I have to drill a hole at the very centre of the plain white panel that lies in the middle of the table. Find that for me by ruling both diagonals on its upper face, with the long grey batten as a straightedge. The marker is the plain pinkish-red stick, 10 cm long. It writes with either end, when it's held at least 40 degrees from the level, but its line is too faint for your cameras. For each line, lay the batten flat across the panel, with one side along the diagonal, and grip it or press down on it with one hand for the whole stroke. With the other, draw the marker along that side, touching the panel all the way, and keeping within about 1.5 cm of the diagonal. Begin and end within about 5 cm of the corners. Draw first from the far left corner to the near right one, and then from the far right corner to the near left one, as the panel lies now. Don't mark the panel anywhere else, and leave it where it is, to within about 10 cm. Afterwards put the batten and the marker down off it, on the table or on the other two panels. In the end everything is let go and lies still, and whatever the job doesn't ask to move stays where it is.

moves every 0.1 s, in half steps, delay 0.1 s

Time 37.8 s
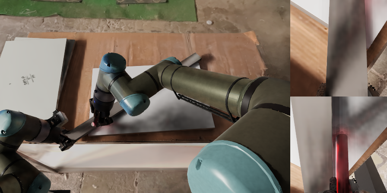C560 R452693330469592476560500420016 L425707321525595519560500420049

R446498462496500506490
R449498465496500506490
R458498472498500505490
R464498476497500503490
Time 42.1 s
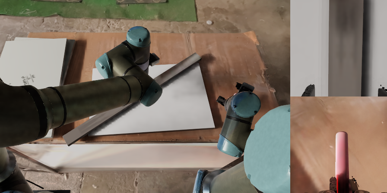C560 R594700353527587541584500445016 L495697374500600500560500420075

R499510498
hold
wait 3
R501512497 L500508500
R502522499 L500518500
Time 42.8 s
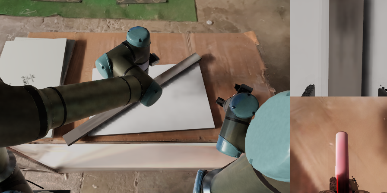C560 R594702353527587541584500445016 L495697374500600500560500420075

R500538500 L500538500
R500544500 L499552498
R499540498 L499548498
R502530499 L499534498
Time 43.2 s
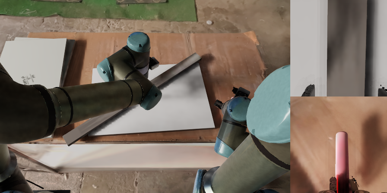C560 R594708353527587541584500445016 L495704374500600500560500420075

R500518500 L500516500
R500514500 L500508500
R500506500500500500532
R499504498500500500532
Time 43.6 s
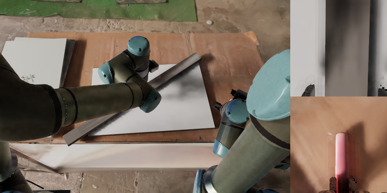C560 R594711353527587541584500445016 L495707374500600500560500420075

R499504498500500500532 L500498500500500500460
R500500500500500500521 L500498500500500500460
R500500500500500500508 L500498500500500500460
L500498500500500500460
